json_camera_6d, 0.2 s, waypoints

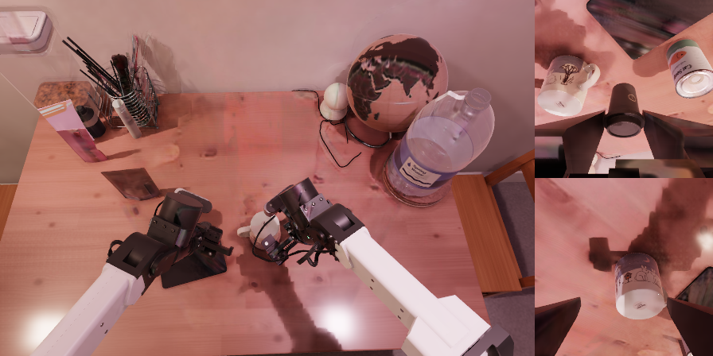R 51 118 762, -23 18 96, -76 58 -29, 87. L -133 111 728, 18 -2 98, -92 -35 16, 35. Camera 865, 1 -43 -90
{"right": {"position": [0.051, 0.118, 0.762], "rotation": [0.607, 0.795, 0.000, -0.761, 0.581, -0.289], "gripper": 0.087}, "left": {"position": [-0.133, 0.111, 0.728], "rotation": [-0.336, 0.938, 0.081, -0.924, -0.345, 0.163], "gripper": 0.035}}

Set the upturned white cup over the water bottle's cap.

{"right": {"position": [0.082, 0.123, 0.748], "rotation": [0.559, 0.829, 0.028, -0.794, 0.544, -0.271], "gripper": 0.088}, "left": {"position": [-0.099, 0.102, 0.734], "rotation": [-0.385, 0.919, 0.089, -0.900, -0.395, 0.185], "gripper": 0.000}}
